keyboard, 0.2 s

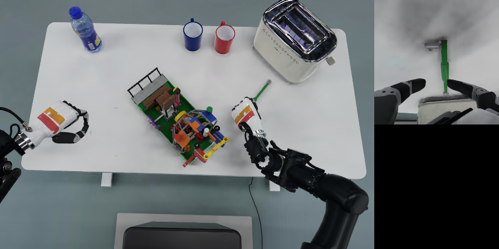R 216 974 337, 35 81 46, -71 -9 70, 26, tips -8 107 204, -9 157 208, -16 119 145, -37 123 145, -55 128 144. L -288 800 233, 55 83 -4, 40 -22 89, 0, tips -17 137 179, -10 163 178, 1 134 131, 21 141 129, 39 150 128. Camera 1023, 0 96 29, 100 0 0

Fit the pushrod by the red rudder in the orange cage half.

R> a1 f4 w3 i1 l1 x3
